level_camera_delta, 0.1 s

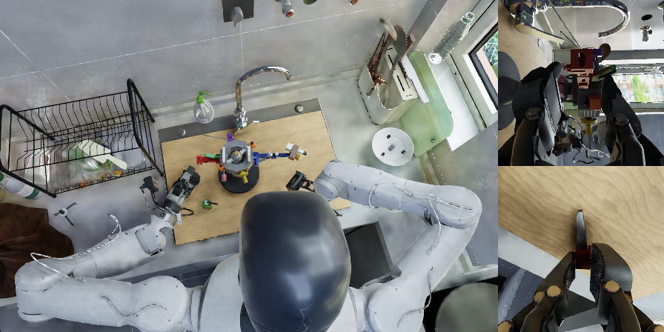R 232 1216 268, 0 100 -9, 60 7 80, 13. L -196 1059 342, 45 -1 89, 0 -100 -1, 33. Camera 1243, -1 95 32, 100 1 0

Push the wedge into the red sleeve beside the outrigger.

R500495500500500500487 L500500500500500500499
